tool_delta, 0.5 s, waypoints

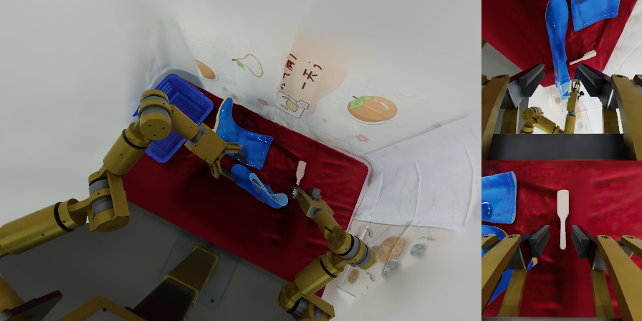R 258 982 89, 0 90 44, 95 14 -28, 39. L -5 817 142, 51 81 -28, 63 -14 76, 60. Camera 1082, 1 98 21, 100 -1 0

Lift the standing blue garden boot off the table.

R500500500500500500501 L463502554494501500502
